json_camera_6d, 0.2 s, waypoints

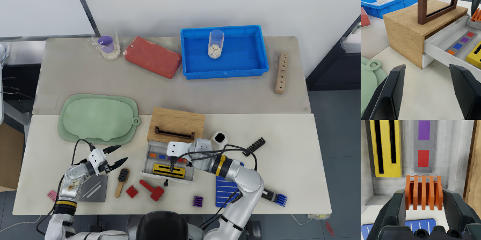R 33 140 995, -16 33 93, 17 -92 35, 36. L -206 116 987, 82 -40 42, 54 78 -31, 45. Camera 1085, -1 -35 -94
{"right": {"position": [0.033, 0.140, 0.995], "rotation": [-0.972, -0.214, -0.095, 0.168, -0.920, 0.354], "gripper": 0.036}, "left": {"position": [-0.206, 0.116, 0.987], "rotation": [0.203, -0.478, -0.855, 0.538, 0.783, -0.310], "gripper": 0.045}}

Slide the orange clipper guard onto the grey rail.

{"right": {"position": [0.034, 0.145, 1.008], "rotation": [-0.972, -0.214, -0.094, 0.168, -0.920, 0.355], "gripper": 0.000}, "left": {"position": [-0.206, 0.116, 0.986], "rotation": [0.202, -0.479, -0.854, 0.538, 0.783, -0.312], "gripper": 0.046}}
